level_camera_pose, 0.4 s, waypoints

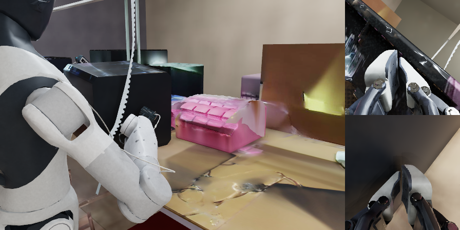R -150 383 1150, -10 42 90, 85 51 -15, 0. L -376 95 1421, 93 -37 -7, -30 -62 -72, 0. Camera 451, 0 24 97, 100 1 0
R463596537490542590585551485000 L406524605593463493470438428000

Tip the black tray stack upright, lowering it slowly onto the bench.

R461594537487535593583556491000 L411518597594468487470443424000
